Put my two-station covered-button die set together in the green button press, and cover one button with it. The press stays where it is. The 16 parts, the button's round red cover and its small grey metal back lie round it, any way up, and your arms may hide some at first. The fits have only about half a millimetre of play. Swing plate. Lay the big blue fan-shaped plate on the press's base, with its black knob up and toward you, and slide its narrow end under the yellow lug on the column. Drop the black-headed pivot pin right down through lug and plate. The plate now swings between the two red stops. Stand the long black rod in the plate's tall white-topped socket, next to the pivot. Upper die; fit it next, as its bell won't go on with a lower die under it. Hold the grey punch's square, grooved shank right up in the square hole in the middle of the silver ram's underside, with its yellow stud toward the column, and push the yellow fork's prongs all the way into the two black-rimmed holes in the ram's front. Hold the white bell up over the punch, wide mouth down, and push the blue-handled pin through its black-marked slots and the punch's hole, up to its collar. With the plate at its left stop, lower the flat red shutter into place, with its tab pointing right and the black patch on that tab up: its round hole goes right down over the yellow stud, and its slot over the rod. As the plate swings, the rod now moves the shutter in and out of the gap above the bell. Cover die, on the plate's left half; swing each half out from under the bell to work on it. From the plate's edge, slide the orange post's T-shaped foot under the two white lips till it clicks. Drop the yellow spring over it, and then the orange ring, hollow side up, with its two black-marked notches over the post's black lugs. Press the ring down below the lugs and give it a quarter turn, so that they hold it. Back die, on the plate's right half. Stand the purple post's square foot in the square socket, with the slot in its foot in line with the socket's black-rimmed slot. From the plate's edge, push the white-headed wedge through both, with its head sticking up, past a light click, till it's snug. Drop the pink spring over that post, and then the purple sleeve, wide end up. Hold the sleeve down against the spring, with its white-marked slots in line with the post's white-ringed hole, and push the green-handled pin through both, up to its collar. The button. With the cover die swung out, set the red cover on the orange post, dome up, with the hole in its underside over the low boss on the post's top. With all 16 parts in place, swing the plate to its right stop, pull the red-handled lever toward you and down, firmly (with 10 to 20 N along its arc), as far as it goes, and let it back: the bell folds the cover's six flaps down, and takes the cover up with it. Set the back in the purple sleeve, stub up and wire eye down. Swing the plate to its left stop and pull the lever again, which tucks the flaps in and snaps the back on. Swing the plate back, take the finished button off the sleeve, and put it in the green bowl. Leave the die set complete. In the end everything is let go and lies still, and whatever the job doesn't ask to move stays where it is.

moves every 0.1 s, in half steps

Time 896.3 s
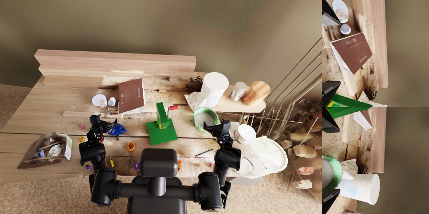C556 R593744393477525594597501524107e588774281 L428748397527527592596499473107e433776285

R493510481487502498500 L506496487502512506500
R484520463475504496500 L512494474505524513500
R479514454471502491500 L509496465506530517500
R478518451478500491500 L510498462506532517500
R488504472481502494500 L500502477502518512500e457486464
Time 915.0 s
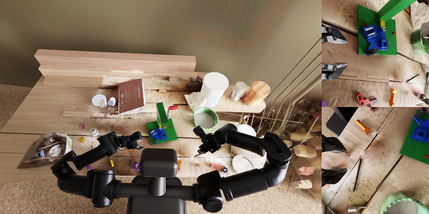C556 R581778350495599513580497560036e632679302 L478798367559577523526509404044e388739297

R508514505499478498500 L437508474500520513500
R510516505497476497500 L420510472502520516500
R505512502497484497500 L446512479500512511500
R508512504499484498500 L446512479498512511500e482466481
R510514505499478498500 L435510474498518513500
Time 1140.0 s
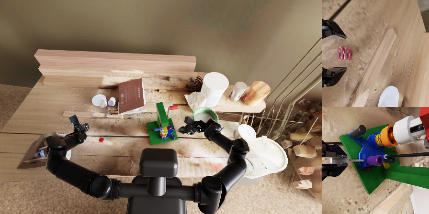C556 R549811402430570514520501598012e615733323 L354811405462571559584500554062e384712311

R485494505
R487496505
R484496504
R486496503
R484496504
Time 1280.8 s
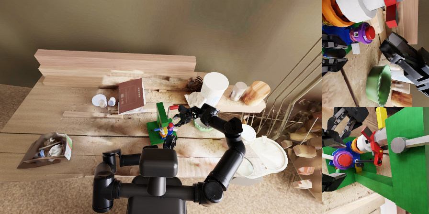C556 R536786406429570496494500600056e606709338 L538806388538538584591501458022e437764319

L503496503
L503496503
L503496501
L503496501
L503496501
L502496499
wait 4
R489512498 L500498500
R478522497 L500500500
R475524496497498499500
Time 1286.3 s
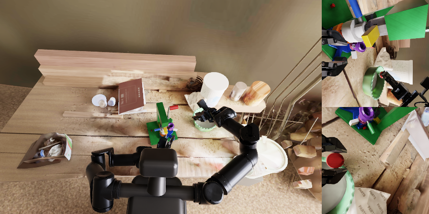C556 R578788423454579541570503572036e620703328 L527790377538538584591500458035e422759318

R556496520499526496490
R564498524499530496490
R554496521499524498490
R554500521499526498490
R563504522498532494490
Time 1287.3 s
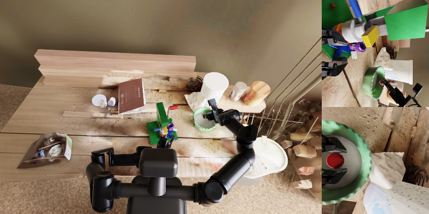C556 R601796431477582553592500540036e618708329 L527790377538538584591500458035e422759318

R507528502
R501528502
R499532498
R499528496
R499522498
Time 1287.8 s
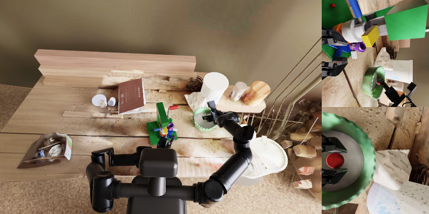C556 R602802431477582553592500539036e616711331 L527790377538538584591500458035e422759318

R499516498
R500514500
R500514500
R500514500
R499514498
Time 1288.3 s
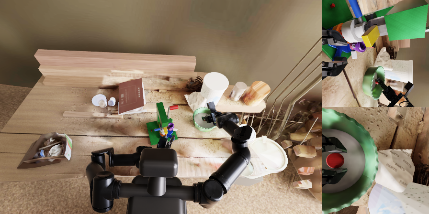C556 R602805431477582553592500539036e614713331 L527790377538538584591500458035e422759318

R499508498
hold
hold
hold
R500506500
R500512500
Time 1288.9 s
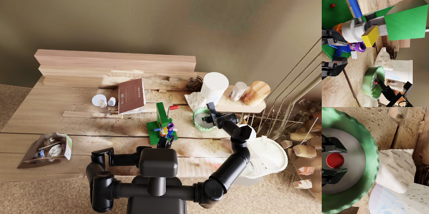C556 R602807431477582553592500539036e614714332 L527790377538538584591500458035e422759318

R500512500
R499514498
R500514500
R499514498
R499506498
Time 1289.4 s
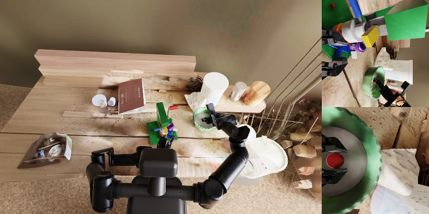C556 R602810431477582553592500539036e613716332 L527790377538538584591500458035e422759318

R500502500
hold
hold
hold
R500500500501500502520
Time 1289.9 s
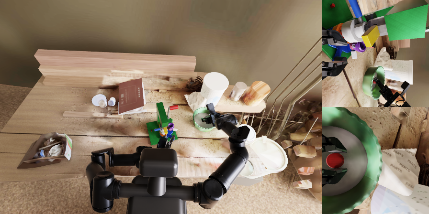C556 R602810431477582553592500540038e613716332 L527790377538538584591500458035e422759318

R500500500500500500520
R502500499500500500516
R502500499500500500505
hold
hold
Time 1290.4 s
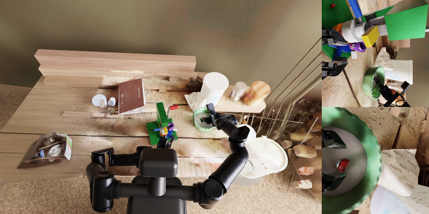C556 R602810431477582553592501540054e613716332 L527790377538538584591500458035e422759318

hold
R502464499
R502430499
R503396508
R499388509
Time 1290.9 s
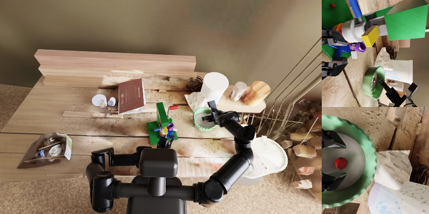C556 R602798429477583551592501539054e617709330 L527790377538538584591500458035e422759318

R499390509
R497394510
R499432509
R497468510
R498494501
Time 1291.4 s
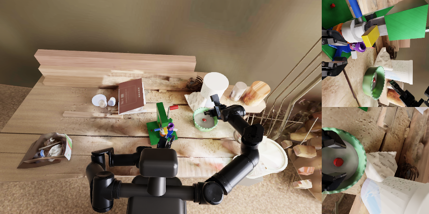C556 R602782431477582553592500539054e620701327 L527790377538538584591500458035e422759318

hold
hold
hold
hold
hold
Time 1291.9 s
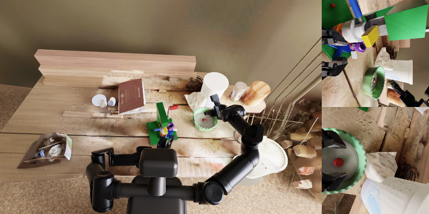C556 R602782431477582553592500540054e620701327 L527790377538538584591500458035e422759318

hold
hold
hold
hold
hold
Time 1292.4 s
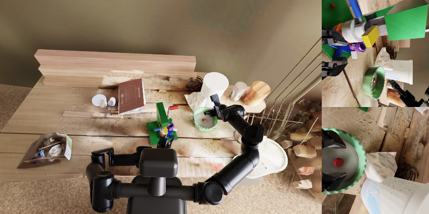C556 R602782431477582553592500540054e620701327 L527790377538538584591500458035e422759318

hold
hold
hold
hold
hold
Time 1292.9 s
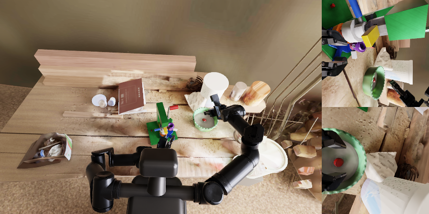C556 R602782431477582553592500540054e620701327 L527790377538538584591500458035e422759318

done
